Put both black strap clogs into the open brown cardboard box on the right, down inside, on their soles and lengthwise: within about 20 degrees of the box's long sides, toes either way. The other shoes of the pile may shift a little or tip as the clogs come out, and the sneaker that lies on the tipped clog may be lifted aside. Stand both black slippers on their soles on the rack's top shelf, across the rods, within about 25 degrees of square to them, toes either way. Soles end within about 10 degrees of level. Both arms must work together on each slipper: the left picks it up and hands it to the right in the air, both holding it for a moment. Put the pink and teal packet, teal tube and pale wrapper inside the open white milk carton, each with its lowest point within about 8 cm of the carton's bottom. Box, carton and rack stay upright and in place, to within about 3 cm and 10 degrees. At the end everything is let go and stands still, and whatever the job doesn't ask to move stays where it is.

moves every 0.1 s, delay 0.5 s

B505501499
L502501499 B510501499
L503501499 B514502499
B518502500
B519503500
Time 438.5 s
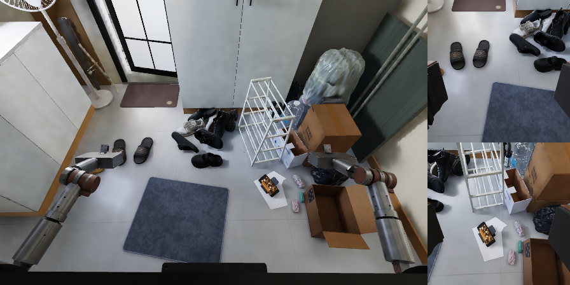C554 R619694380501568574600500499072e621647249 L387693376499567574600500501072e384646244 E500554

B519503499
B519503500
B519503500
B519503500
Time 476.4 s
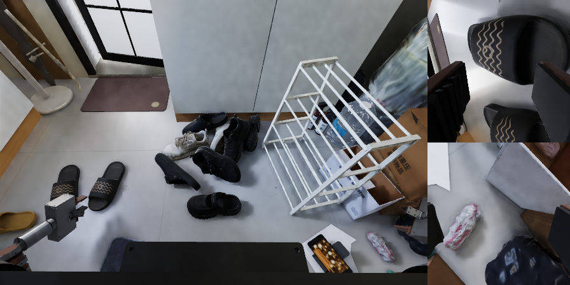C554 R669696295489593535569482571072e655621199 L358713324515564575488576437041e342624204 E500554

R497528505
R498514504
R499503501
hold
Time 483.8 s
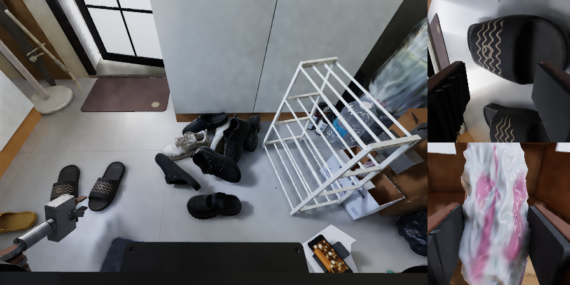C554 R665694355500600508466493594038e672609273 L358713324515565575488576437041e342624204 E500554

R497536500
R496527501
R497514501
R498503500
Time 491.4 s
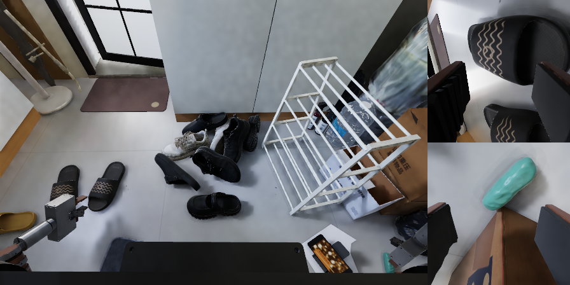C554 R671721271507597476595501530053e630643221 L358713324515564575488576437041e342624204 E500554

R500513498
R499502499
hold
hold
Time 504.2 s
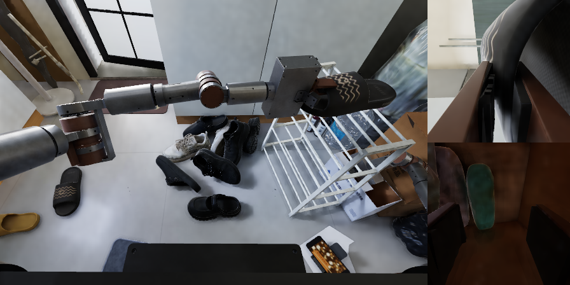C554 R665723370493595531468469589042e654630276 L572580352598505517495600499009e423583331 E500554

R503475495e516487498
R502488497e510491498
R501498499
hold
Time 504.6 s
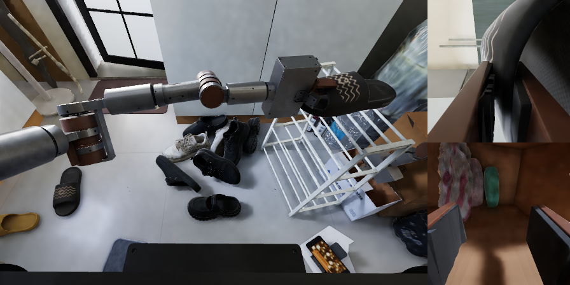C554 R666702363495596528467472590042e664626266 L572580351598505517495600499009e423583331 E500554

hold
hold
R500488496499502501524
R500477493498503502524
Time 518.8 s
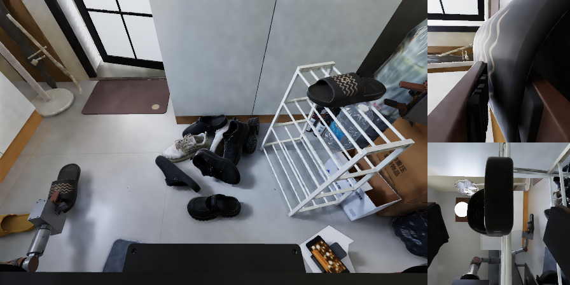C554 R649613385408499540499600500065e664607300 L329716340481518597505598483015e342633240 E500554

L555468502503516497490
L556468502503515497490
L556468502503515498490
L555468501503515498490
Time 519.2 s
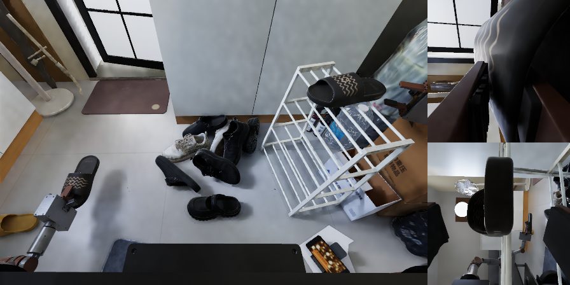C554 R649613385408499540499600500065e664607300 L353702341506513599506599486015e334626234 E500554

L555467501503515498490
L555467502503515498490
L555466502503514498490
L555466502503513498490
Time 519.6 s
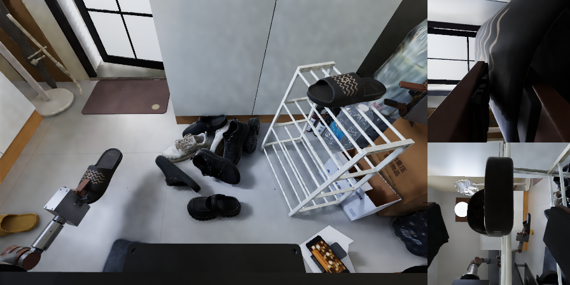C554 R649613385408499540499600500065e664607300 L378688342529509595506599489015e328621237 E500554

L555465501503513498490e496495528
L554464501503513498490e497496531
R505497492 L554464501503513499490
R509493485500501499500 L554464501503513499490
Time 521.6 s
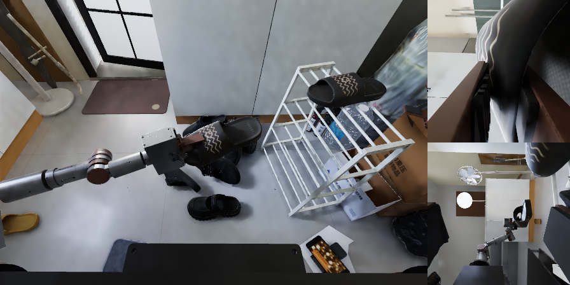C554 R628588350408500538500600500065e659630270 L498616341594497534503600500014e356626295 E500554

L555464505500505501490e563489518
Re507496494 L557466506500504501490e564485514
Re508496493 L558467508499503500490
L558470510500502501490
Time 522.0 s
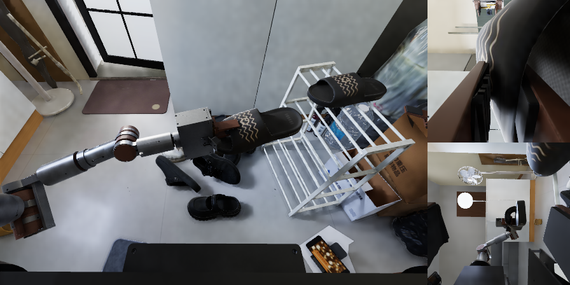C554 R628588350408500538500600500065e661630268 L522601342597498524502600501013e380626306 E500554

L556475512500501502490
L555479513499500502490
L541486511
L528491507499500501490e522472508
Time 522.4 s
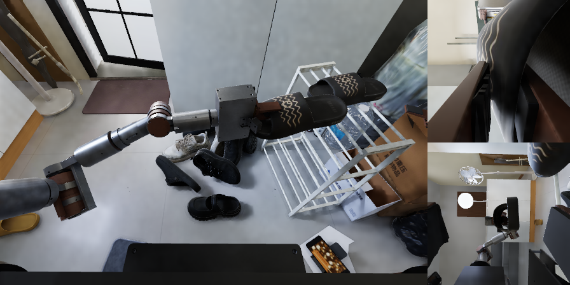C554 R628588350408500538500600500065e662629267 L547588345598500518500600500013e405618315 E500554

Re506497495 L513495505e509482507
Re505497496 L502497502
hold
hold
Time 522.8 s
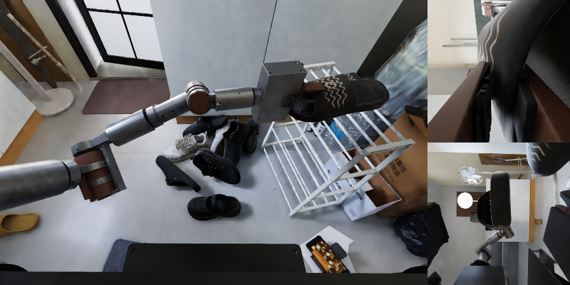C554 R628588350408500538500600500065e663629266 L569580350598503517497600500012e424605320 E500554

hold
hold
R490500505
R480500509
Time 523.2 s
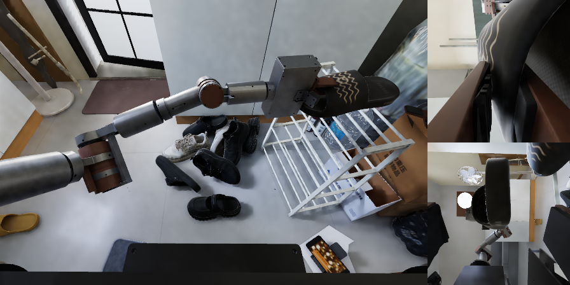C554 R628588350408500538500600500065e663629265 L572580352598505518495600499012e428600322 E500554

R469499512
R460499516
R467499513
R477499508
R489499504
R497500501
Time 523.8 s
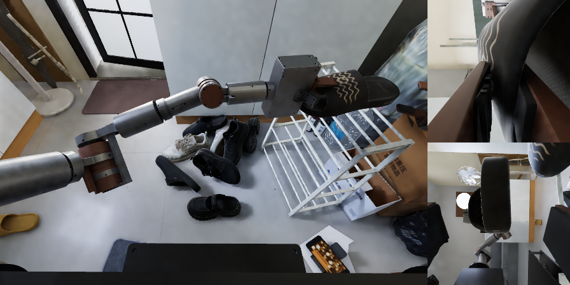C554 R620588353408501539500600500065e661630267 L572579352598505518496600499012e428600322 E500554

hold
hold
hold
R500499500501499500460
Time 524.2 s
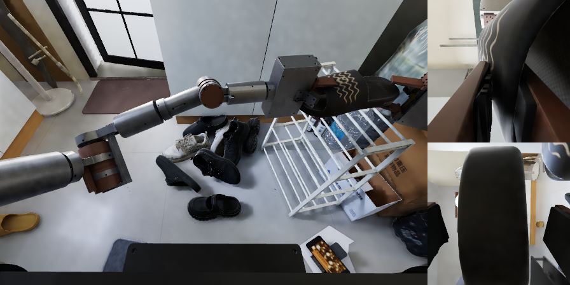C554 R609589357407501538500600499065e657631270 L572579352598505518496600499012e428600322 E500554

R500500500501499500460
R500500500500500500460
R501499500500500500470
R500500500499500501474
R500500500499500501475
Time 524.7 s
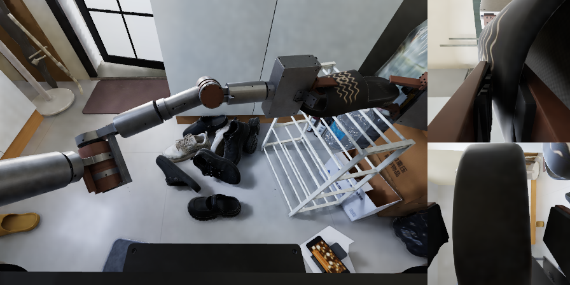C554 R610588358407500538500600500044e657632270 L572579352598505518496600499012e428600322 E500554

R500499500500500500475
R500499500
hold
hold
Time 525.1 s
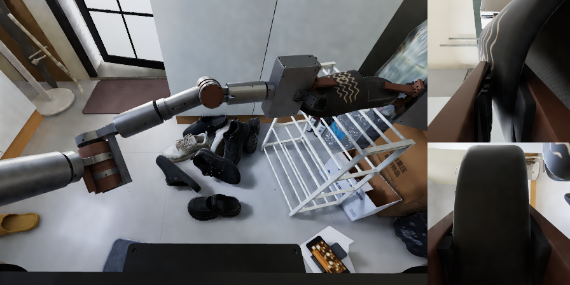C554 R610589357407501538501600501025e657632270 L572579352598504518496600498011e429596323 E500554

hold
L500499500498500512526
L500499499496500524526
L500493501498500519513
L500494501499500513500
L489493498499500507500
L479489496
L463487496
L450484494
L447504511504500497500e452528504
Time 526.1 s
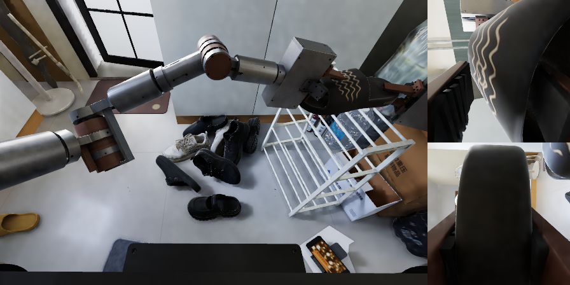C554 R609589357407501538501600500024e657632270 L572578351593533517468594494036e430584328 E500554

L449524527508500494500e447544496
L451539531506498492500
L452543531505496491500
R509503499 L451547528500493490500
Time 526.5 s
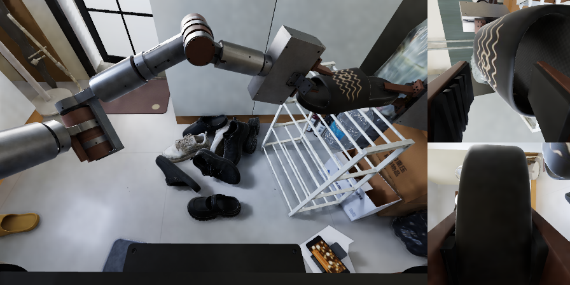C554 R609589357407501538501600500024e657632270 L557572348593534516467594494036e419584331 E500554

R518505498 L450548525497491487500
R531508497 L449549519492488485500
R542511496 L448551514487486485500
R548513496499502500490 L449550510484485484500
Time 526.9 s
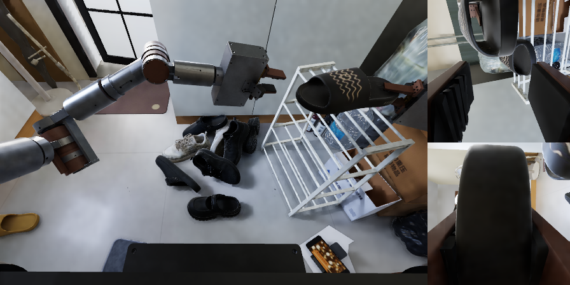C554 R609589357407501538501600500024e657631270 L536586360596521521478597506036e397601327 E500554

R551514496 L449552508481485483500e513571399
R546520496 L448551505479484482500e533568385
R541524497 L442552506474481479500e533545393
R523531498 L445552504475481483500
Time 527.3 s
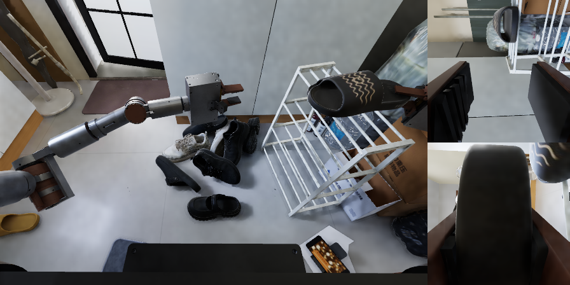C554 R622592356407500537500600501024e661629269 L514604369593501537501600495036e382623307 E500554

R506536500 L446547503475481484500
R501529500 L445545502475482484500
R500520500 L445544502475482485500
R500509500 L445541501475482487500
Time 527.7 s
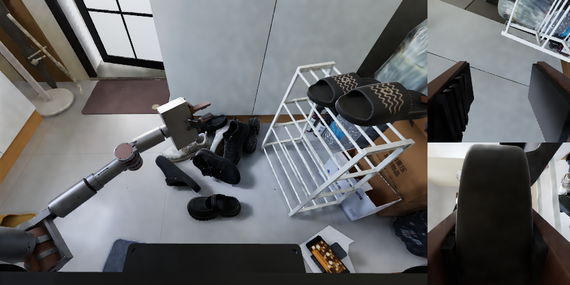C554 R642601354408500539500600501024e666626267 L491625373580493560531590469036e383644273 E500554

L444539500475482488500
L444536499476483489500
L442534499475482489500
L440529498475481490500
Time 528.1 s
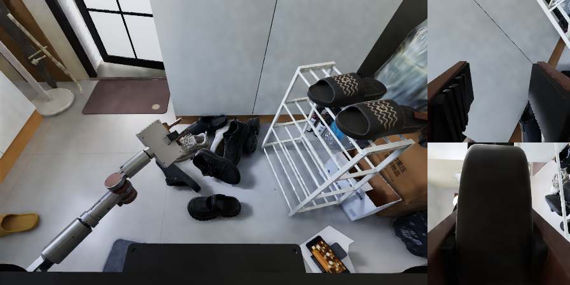C554 R644613354408501539501600500024e666626266 L467644375558503581562563453036e384648250 E500554

L439525498476481491500e475491508
L436519498476480492500
L434513497476480494500
L438506497478481495500
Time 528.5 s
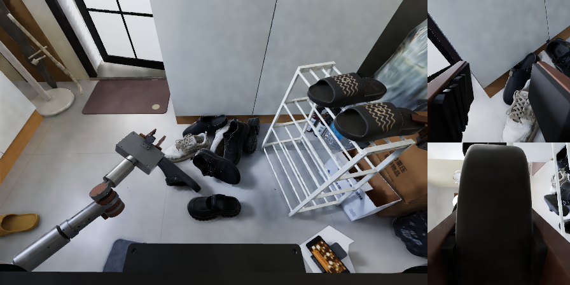C554 R644614354408500539500600500023e665626266 L440661376534529589585530457036e368645249 E500554

L442500497481482496500
L458498498486487497500
L473496500492492498500
L487497501497496499500
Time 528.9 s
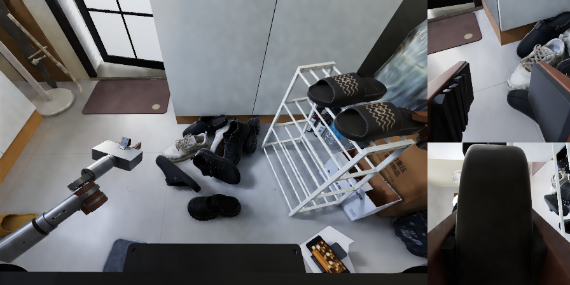C554 R644614354408500539500600500023e665626266 L412672373513560579598507479037e357641254 E500554

L497498501
hold
hold
R500500500500501500521
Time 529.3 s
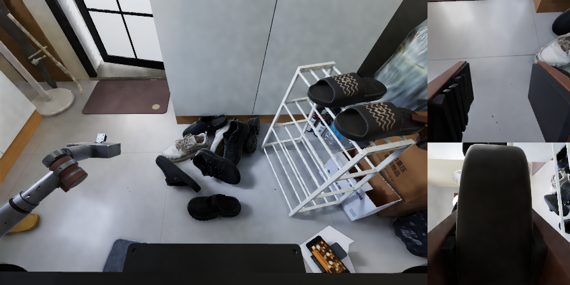C554 R644614354408500539500600500023e665626266 L392672372501576565600500499037e351637261 E500554

R500500500500501500521
R500500499500500500511
hold
hold
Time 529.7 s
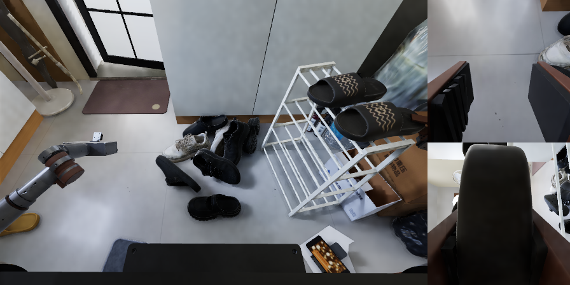C554 R644614354408500539500600500023e665627266 L391671372500576565600500500037e350636262 E500554

hold
hold
hold
R511500496
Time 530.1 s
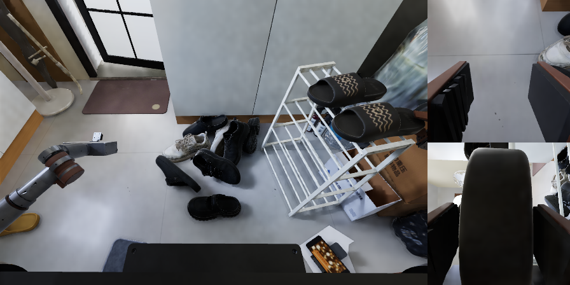C554 R644613354408500540500600500044e666626265 L391671372500576565600500500037e350636262 E500554

R521500491
R534504480494503500500
R543509471489506500500
R529522463480508498500
R512532458473510497500
R493541456475507495500
R479545458477503494500e498496441
R469544463481500494500e498493449
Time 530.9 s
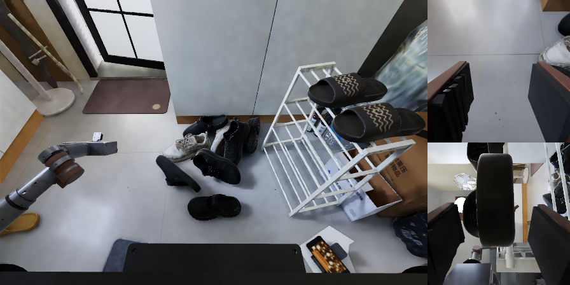C554 R658615346410503544499600492044e669624258 L391671372500576565600500500037e350636263 E500554

R463543466484497493500
R458539471487495493500
R455537474490495493500
R453535476491494493500
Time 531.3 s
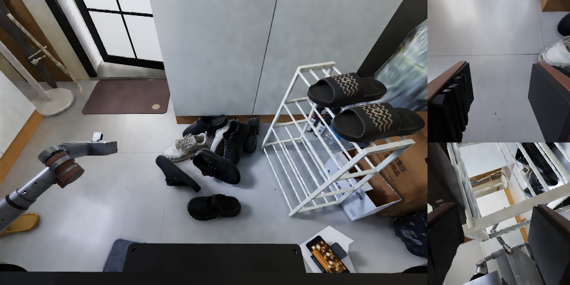C554 R657631329416526548503590456044e670624237 L391671372500576565600500500037e350636262 E500554

R451534478492493493500e492500484
R449532480494493492500e492501488
R448531480494492492500
R447530483496491493500
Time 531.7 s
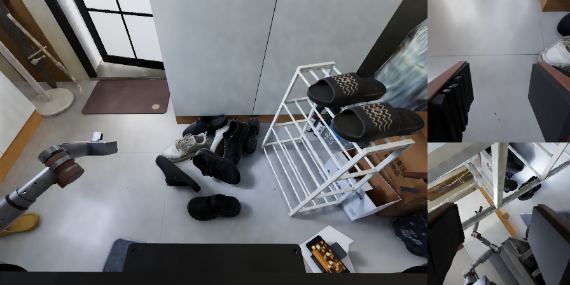C554 R638648317418544536516578439044e667624222 L391671372500576565600500500037e350636262 E500554

R445528486497491492500
R444526488497491492500
R444525489499490492500
R443524491500490491500
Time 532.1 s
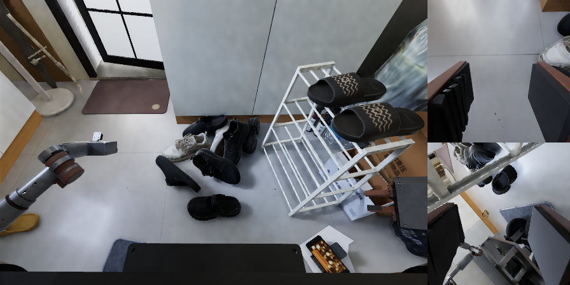C554 R617664307421558521532567433044e663626217 L391671372500576565600500500037e350636262 E500554

R442523492500490491500
R441522495501489491500
R440521497503489490500
R439519500504489490500
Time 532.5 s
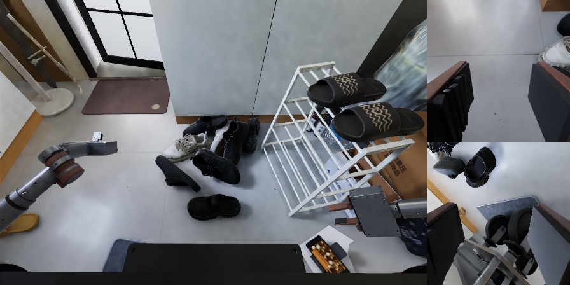C554 R593677302428569507550559436044e657630221 L391671372500576565600500500037e350636262 E500554

R439517502504488489500
R438516506506488488500
R437515509507488488500
R437513512508488487500
